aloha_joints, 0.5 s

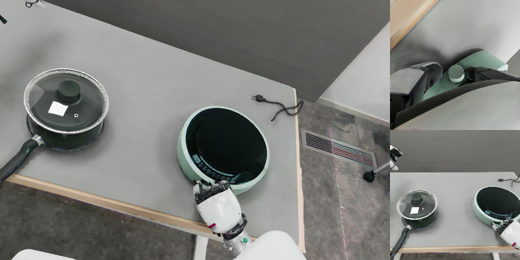R joints -28 -68 -73 57 -24 89 -2, 274 64 32, 66 36 -66, 23 74 63, 32, tips 4 44 158, 4 101 162, -11 70 90, -29 70 82, -48 72 76. Camera -113 212 801, 59 -7 -80, 29 -91 30
[-0.494, -1.189, -1.266, 0.990, -0.413, 1.555, -0.032, 0.33, 0.004, 0.044, 0.158, 0.004, 0.101, 0.162, -0.011, 0.070, 0.090, -0.029, 0.070, 0.082, -0.048, 0.072, 0.076]

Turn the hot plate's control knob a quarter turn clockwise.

[-0.775, -1.249, -1.211, 1.408, -0.418, 1.372, -0.020, 0.57, 0.005, 0.039, 0.158, 0.005, 0.105, 0.163, -0.011, 0.070, 0.090, -0.029, 0.070, 0.082, -0.048, 0.072, 0.076]
